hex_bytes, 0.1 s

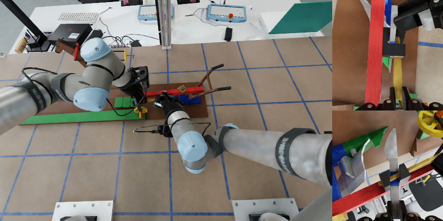R -32 540 318, -28 47 84, -91 -42 -7, 13. L -129 571 313, 27 96 1, 12 -2 -99, 14. Camera 696, -4 91 41, 100 5 0

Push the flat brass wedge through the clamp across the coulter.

800800800800800800FFF80A8048097FA7FF815FFF
